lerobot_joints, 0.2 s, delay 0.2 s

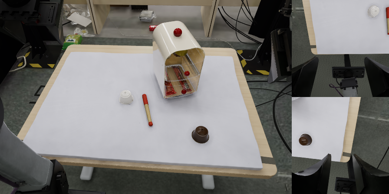R joints 25 74 76 -62 9 16, 264 -205 219, 52 8 -85, 12 -99 -1, 40. L joints 10 85 110 -88 5 10, 273 348 308, 46 0 -89, -1 -100 -1, 87. Camera -116 73 557, 66 7 -75, 8 -100 -3
{"right_j1.pos": 25.0, "right_j2.pos": 73.6, "right_j3.pos": 76.4, "right_j4.pos": -61.9, "right_j5.pos": 9.0, "right_j6.pos": 15.6, "right_grip.pos": 46, "left_j1.pos": 10.0, "left_j2.pos": 85.1, "left_j3.pos": 110.0, "left_j4.pos": -87.6, "left_j5.pos": 4.6, "left_j6.pos": 9.6, "left_grip.pos": 100}

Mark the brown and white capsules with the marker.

{"right_j1.pos": 36.9, "right_j2.pos": 73.6, "right_j3.pos": 70.5, "right_j4.pos": -51.8, "right_j5.pos": 18.3, "right_j6.pos": 26.0, "right_grip.pos": 46, "left_j1.pos": 10.0, "left_j2.pos": 85.1, "left_j3.pos": 110.0, "left_j4.pos": -87.6, "left_j5.pos": 4.6, "left_j6.pos": 9.6, "left_grip.pos": 100}
